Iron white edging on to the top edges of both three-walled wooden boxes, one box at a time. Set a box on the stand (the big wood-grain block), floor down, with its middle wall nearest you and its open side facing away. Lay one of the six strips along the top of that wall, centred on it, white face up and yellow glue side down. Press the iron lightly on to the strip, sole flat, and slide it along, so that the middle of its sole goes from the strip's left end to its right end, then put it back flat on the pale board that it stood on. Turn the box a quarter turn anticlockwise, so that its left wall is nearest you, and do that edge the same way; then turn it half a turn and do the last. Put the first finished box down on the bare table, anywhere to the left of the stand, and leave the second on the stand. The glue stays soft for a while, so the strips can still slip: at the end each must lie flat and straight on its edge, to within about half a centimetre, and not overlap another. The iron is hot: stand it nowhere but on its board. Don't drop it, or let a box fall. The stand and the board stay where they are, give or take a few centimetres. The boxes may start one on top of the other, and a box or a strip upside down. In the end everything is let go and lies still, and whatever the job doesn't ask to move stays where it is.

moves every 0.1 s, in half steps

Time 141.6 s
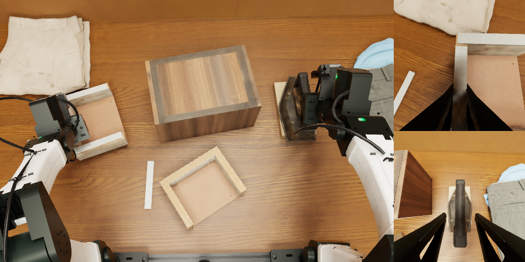C570 R571686340498578563600500504054 L412715334479583551594502535018

L505538511502506493490
L506532513503504495490
L505520511503504495490
L505512511502504493490
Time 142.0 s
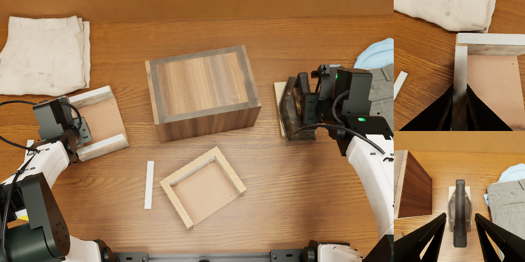C570 R571686340498578563600500504054 L412718334480583552594501535018

L504512507501504496490
L504510507501504496490
L504510507499504496490
L504510507499504496490
L504510507
L504510507
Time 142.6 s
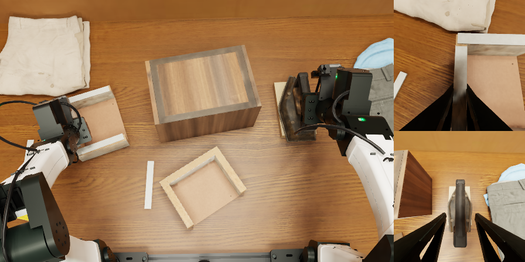C570 R571686340498578563600500504054 L412718334480583553594501534018

L504510507
L504506505499504496526
L501502502499504496526
L501502502499502496519
hold
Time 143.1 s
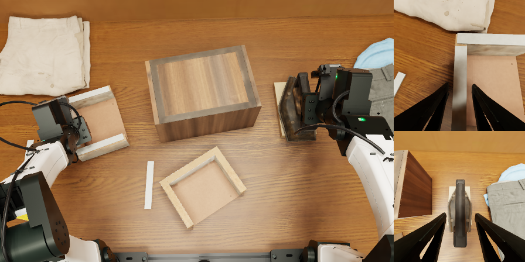C570 R571686340498578563600500504054 L412719334481583553594499534042

L496442516507502502500
L490386530516502504500
L499352517521504507500
L508344500521508507500
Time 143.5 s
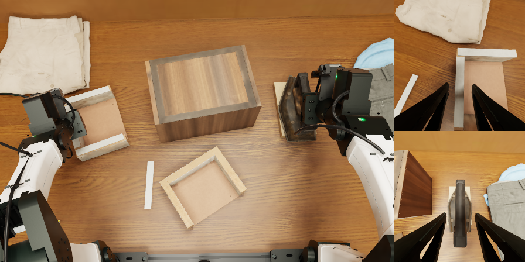C570 R571686340498578563600500504054 L412706334481581555594499534042

L551412461508532506500
L587470447502554508500
L608498442499572511500
L622504445497584511500
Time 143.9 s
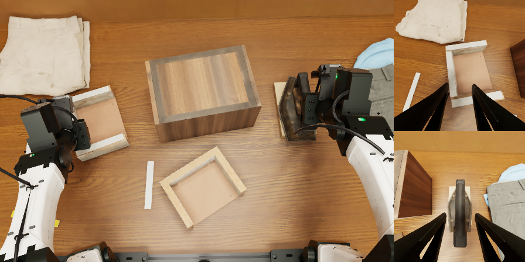C570 R571686340498578563600500504054 L423698326491579561599502511042

L621486458504588513505
L624480459506590515505
L625482457506590515500
L622484455506590513500
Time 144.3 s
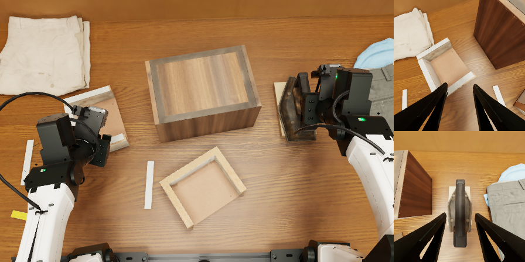C570 R571686340498578563600500504054 L441695320513578562594509468047

L618476469510590514500
L615466482512590513500
L615474486508588514505
L612480491506588513505
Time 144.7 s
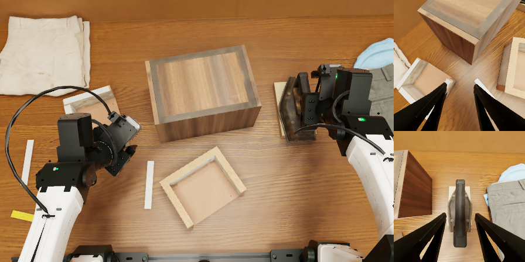C570 R571686340498578563600500504054 L459693316534578552571515431050

L609496488502588514500
L606502487501588512500
L606500487503588512500
L606498487503588510500
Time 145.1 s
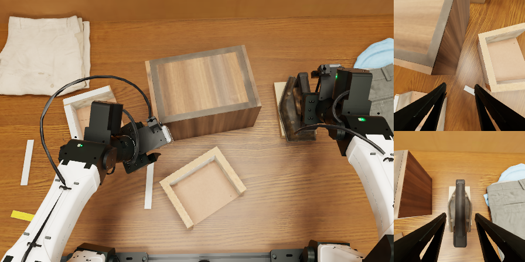C570 R571686340498578563600500504054 L475696313546583530533516407051

L606500485501586510505
L606500485503586510505
L603502483503586510500
L603502481502586508500
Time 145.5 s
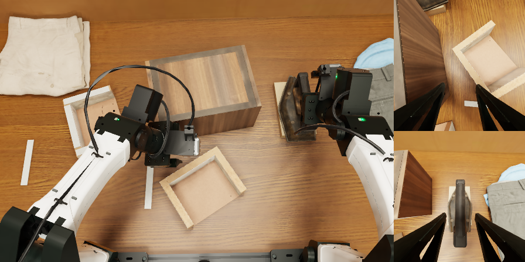C570 R571686340498578563600500504054 L491698310548588506489513401056

L603504481502586506500
L603506481500586506500
L601508482500586506505
L601508482502586506505
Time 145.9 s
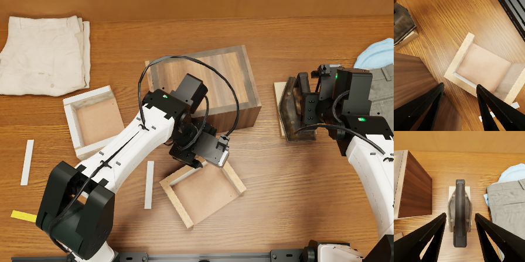C570 R571686340498578563600500504054 L507701307539590483447507415059

L593508482501582504500
L585508484501576504500
L553520481497560505500
L524530475494544508500
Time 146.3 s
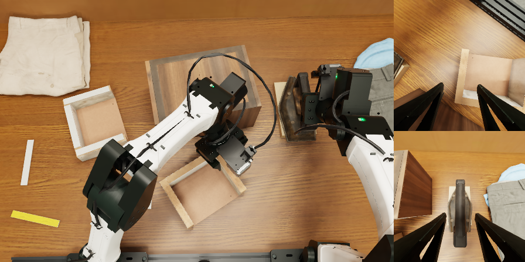C570 R571686340498578563600500504054 L519704304527591468421501439060

L504522478495526505500
L503508489499516502500
L505500495500510500500
L507498494498508501500
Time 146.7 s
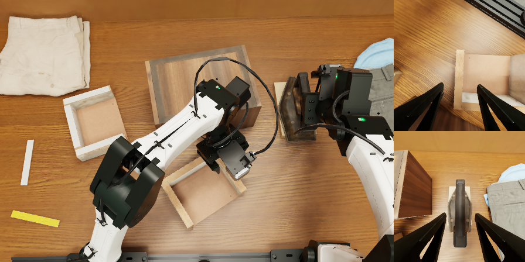C570 R571686340498578563600500504054 L518706303523591465417500444060

L507498494498506501500
L507498494
L505502495
L503502495
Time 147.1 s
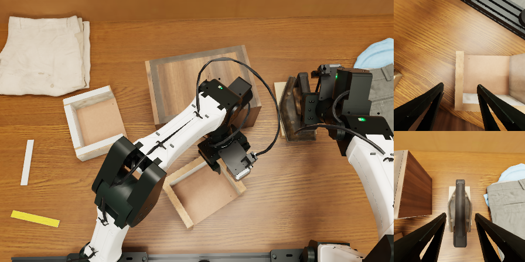C570 R571686340498578563600500504054 L519706302522591465416499446060

hold
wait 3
L502520499
L504540499
L503558497501498502500
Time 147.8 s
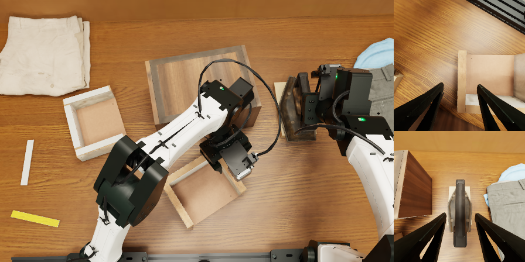C570 R571686340498578563600500504054 L520708303523591466415502447060

L497572488
L492564486495498505500
L488554487495496505500
L489534491495496505500
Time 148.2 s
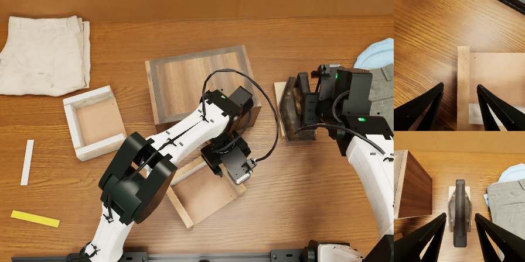C570 R571686340498578563600500504054 L521716302523591466415502447060

L489522491495496505500
L490516493497496505500
L490512493
L490512493
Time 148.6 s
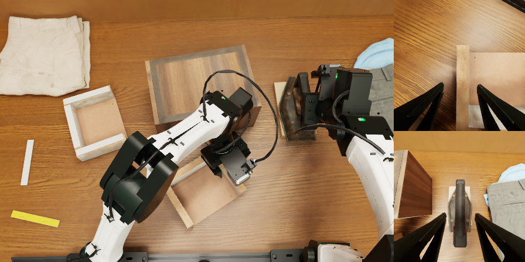C570 R571686340498578563600500504054 L521718302522591465415501447060

L490512493497496503500
L493508496
L495504497
hold
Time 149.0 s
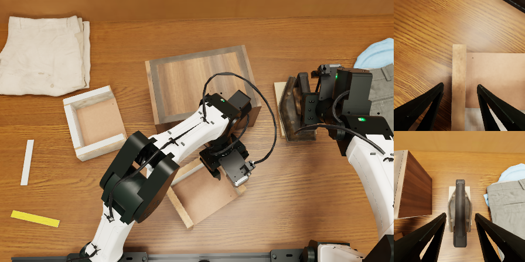C570 R571686340498578563600500504054 L520719301521591464416499446060

hold
L501496502
L501496502
L501496502
L501496502
L502496501
L502496501
L502496501
L502496501
L502496501
L502496501
L501496502
L501496502
L502496501
L502496501
L502496501
L502496501502500499460
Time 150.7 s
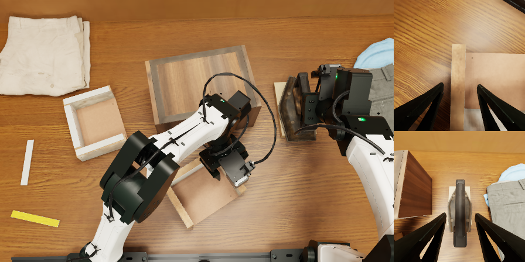C570 R571686340498578563600500504054 L520719301521591464416499446050

L502496501502500499460
L501496502502500499462
L501496502502500499479
L500496500500500500484
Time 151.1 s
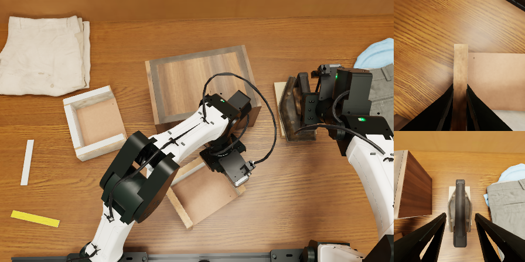C570 R571686340498578563600500504054 L520719301522591465416499446018

L500496500500500500484
L501496502500500500484
L510448514509500493490
L522400525515500487490
L518376528515490487490
L510376526513480488490
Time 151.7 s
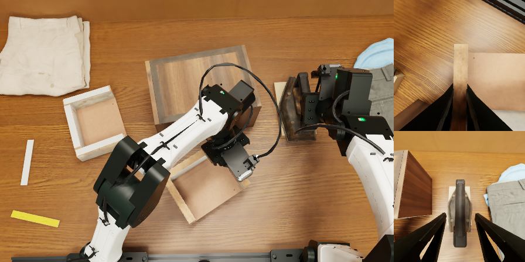C570 R571686340498578563600500504054 L522707304526592470416506445018

L483410515499456496490
L463440508488434503490
L457442516485418504490
L460436520484410502490
